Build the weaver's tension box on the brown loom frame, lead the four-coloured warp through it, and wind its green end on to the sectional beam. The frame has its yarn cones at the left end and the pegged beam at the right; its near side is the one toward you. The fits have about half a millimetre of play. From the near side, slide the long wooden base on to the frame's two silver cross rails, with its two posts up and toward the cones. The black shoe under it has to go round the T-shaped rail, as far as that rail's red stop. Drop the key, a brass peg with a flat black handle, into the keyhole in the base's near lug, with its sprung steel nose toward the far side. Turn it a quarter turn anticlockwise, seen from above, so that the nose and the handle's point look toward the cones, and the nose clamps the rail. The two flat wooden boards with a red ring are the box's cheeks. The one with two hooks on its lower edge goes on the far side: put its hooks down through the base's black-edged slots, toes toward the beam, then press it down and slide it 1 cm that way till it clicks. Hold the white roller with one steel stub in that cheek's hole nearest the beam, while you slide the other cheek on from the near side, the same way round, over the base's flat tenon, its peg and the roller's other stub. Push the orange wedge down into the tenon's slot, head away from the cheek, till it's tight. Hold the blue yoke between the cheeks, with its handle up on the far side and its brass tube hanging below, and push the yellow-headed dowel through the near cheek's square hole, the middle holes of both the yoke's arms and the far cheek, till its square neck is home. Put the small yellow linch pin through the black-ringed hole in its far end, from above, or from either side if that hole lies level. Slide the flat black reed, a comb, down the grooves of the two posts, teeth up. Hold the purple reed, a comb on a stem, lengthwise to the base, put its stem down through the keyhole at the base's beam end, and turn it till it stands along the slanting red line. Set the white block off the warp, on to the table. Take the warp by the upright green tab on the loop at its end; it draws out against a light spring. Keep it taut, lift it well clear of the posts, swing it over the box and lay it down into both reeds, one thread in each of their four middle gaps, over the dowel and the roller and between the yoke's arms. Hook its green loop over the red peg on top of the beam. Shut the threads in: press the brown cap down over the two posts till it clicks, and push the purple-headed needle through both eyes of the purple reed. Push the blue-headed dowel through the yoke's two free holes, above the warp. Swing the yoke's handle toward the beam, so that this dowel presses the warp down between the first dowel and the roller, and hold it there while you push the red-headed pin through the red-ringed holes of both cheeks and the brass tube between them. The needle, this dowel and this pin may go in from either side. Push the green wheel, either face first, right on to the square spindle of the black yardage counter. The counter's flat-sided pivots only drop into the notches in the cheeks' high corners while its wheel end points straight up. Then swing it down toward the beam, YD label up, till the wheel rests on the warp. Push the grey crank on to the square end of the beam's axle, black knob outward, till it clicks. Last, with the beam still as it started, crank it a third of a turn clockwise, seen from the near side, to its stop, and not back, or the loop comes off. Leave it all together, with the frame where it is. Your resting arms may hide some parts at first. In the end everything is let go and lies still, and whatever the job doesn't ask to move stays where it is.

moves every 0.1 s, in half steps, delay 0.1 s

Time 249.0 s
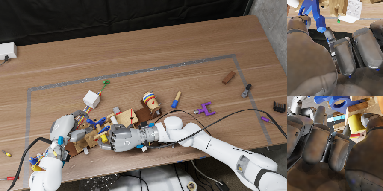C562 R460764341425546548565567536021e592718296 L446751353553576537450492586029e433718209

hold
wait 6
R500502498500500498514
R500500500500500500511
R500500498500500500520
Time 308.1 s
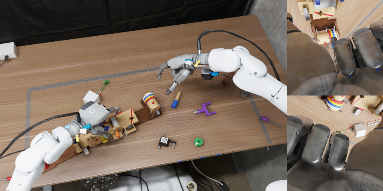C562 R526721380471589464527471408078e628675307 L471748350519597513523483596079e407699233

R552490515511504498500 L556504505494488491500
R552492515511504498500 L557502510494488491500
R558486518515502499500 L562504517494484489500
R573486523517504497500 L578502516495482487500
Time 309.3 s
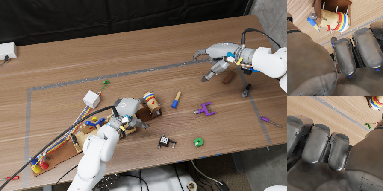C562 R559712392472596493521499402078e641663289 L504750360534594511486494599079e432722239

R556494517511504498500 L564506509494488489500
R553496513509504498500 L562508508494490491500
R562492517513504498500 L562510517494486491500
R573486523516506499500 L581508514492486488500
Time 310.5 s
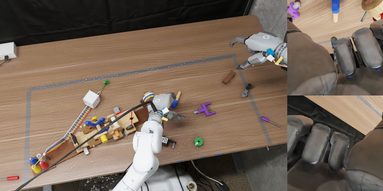C562 R591706402476595520515524404078e642676279 L538756370541591511470502596079e463728252

R532484513508502500500e491532504 L553510511e529492528
R515494505e489538506 L551512512e527490528
R497490504 L559518520
R499488504 L576520517
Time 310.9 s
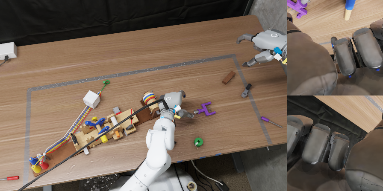C562 R595705404476594523515527405078e641680279 L549759373541591511470502596079e470727257

R502496500 L553514509
Re493518503 L547520510
Re491522504 L548526514
R496494501 L553528511
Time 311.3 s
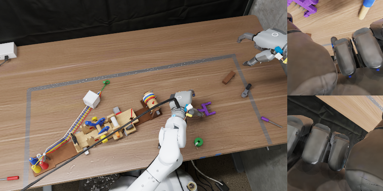C562 R596705404476594523515527405078e641682280 L559764376541591511470502596079e478725261

R500494502 L543522509
L525512505
L516514501
L514518501e499494514
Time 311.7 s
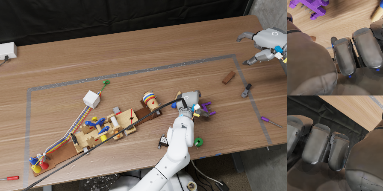C562 R595704404476594524515528405078e640683280 L564767377541591511471502596079e483722264

L512520500e497494514
L507514504
Re496512501 L506514501
Re496514501 L510514500
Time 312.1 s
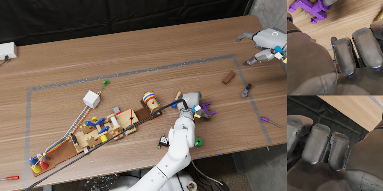C562 R596704404476594523515527405078e640684280 L565771378541591511471502596079e483722265

L512512500
L510512500
L508506500
L504500501e494498509
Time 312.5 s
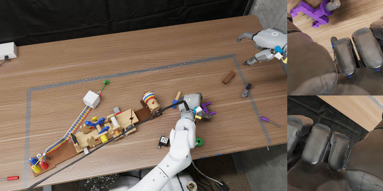C562 R595704404476594524515528405078e639685280 L566774377541591511471502596079e484721266

L504496501e492498509
L502496502
hold
hold
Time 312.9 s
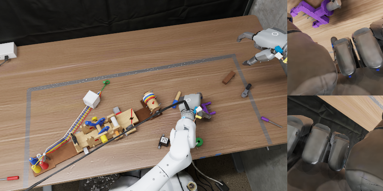C562 R595704404476594524515528405078e639685281 L567773378541591511471502596079e484721267

hold
L506514499500502500495
L508524502500502500495
L506528501
L504514503
L504510503
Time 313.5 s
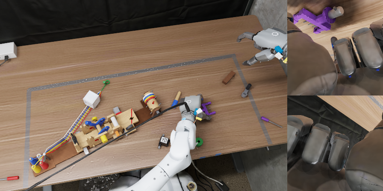C562 R595704404476594524515528405078e639685281 L568778378541591510472502596078e485720267

L505510503e497494514
L506512501e495494515
L502512502
L500510502
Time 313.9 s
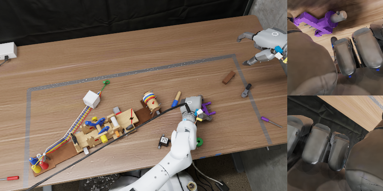C562 R595704404476594524515528405078e639685281 L569780378541590511472502596078e485719269

L502510500500502500491
L506506501500502500491
L504504501
L504502501
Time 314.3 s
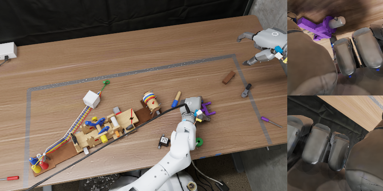C562 R595704404476594524515528405078e639685281 L569782378541591510472502596068e485719270

L504500501500500498460
L502498500500500498460
L498500500498498500460
L498500500498498500460
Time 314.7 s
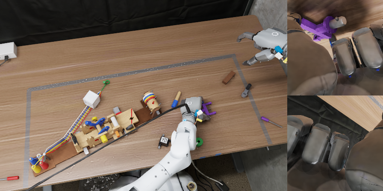C562 R595704404476594524515528405078e639685281 L569782378541591510472502596058e486719270

L500500500500500500460
hold
hold
hold
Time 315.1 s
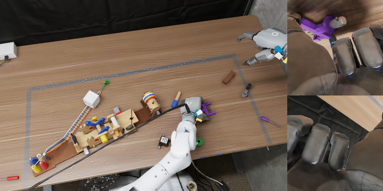C562 R595704404476594524515528405078e639685281 L569782378541591510472502596058e485719270

hold
R487502495489504512500 L500470500
R474506489477506522500 L500440500
R481508492483504515500 L502450502
R485508495487504512460 L495450503512504500490
R479504494484504517460 L485442501522504504490
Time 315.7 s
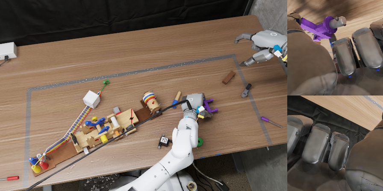C562 R592704402465593514508518402055e639686281 L569772379541590512473499596058e482720269

R477508491482504519479 L484432501526504503490
R479508492482506517495 L482432496524506503490e452512496
R479508492480506516500 L471436500524506505490e445508501
R477508491482504517500 L468434506525506507490
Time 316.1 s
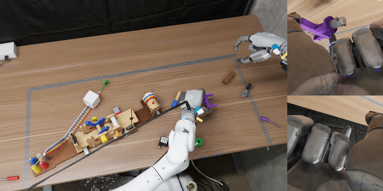C562 R588705400454589503503505400032e638688282 L565758379540588526476482595058e475722268

R485508495488502510500 L479450504517504506490
R485506493487504512500 L477454503515504505490
R481504492485504515500 L469446504519504506490
R482508490482504517500 L460438506523504507490
